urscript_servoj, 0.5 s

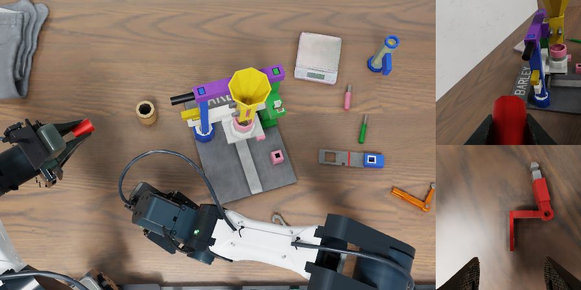R joints 70 108 63 -14 6 11, 167 155 54, 27 43 -86, 84 -54 0, 46. L joints 38 79 61 -73 76 106, 273 263 273, 61 -75 -25, -79 -56 -26, 22. Camera 22 38 925, 33 0 -95, 0 -100 0
servoj([1.2270, 1.8880, 1.0947, -0.2522, 0.1024, 0.1893]) # right
rq_move(125) # right
servoj([0.6699, 1.3722, 1.0686, -1.2808, 1.3215, 1.8534]) # left
rq_move(195) # left

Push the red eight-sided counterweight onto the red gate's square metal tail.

servoj([1.2173, 1.9916, 1.1217, -0.1865, 0.0970, 0.1838]) # right
rq_move(128) # right
servoj([0.6699, 1.3722, 1.0686, -1.2808, 1.3191, 1.8534]) # left
rq_move(255) # left
